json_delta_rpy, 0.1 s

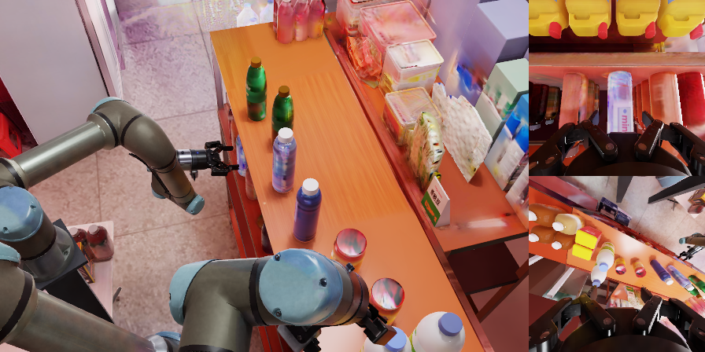R 381 -365 805, 49 2 -87, 0 100 2, 88. L 703 456 100, 90 -38 -22, 39 92 0, 88. Camera 79 -512 1539, 37 47 -80, 79 -62 0

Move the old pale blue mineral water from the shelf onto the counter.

{"left": {"position": {"x": 9.7, "y": -4.1, "z": 7.0}}}
